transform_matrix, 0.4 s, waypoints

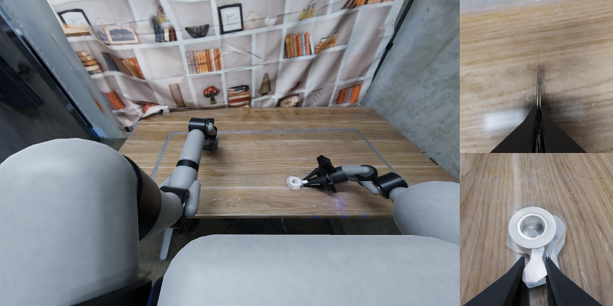R 432 -241 15, 9 81 -58, 99 -11 -1, 19. L 643 159 13, 51 -5 -86, -11 -99 0, 3. Base. Camera 65 58 560, 70 1 -71, 0 -100 0
right matrix: 0.071 0.993 0.090 0.432 0.572 -0.115 0.812 -0.241 0.817 -0.006 -0.577 0.015; gripper: 0.019
left matrix: 0.856 -0.113 0.505 0.643 -0.099 -0.994 -0.054 0.159 0.508 -0.004 -0.861 0.013; gripper: 0.003
base: 0.000 0.000 0.000

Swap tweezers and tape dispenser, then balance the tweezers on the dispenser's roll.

right matrix: 0.075 0.993 0.087 0.440 0.566 -0.115 0.816 -0.255 0.821 -0.012 -0.571 0.053; gripper: 0.000
left matrix: 0.858 -0.114 0.501 0.634 -0.100 -0.993 -0.055 0.144 0.504 -0.003 -0.864 0.051; gripper: 0.000
